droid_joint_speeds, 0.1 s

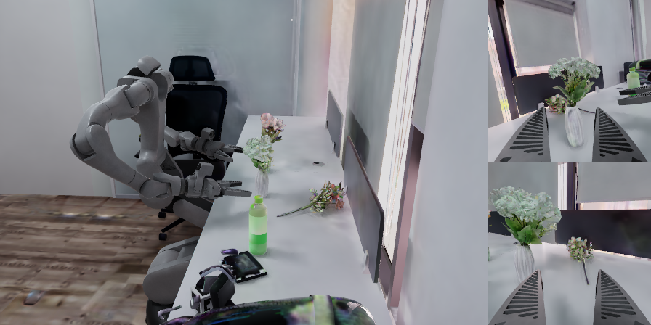R joints -153 -81 5 -127 42 32 -24, 412 -180 117, 88 44 -20, 45 -89 2, 100. L joints 145 32 0 -133 -7 -22 -7, 353 88 165, 84 -54 -1, -54 -83 -15, 88. Camera 590 -1761 809, -10 93 -34, 99 11 0

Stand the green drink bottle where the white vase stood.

[-0.21, 0.98, 0.24, -0.33, -0.17, -0.42, -0.25, 0.16, -0.03, 0.00, 0.02, 0.00, 0.01, 0.02, 0.01, 0.25]
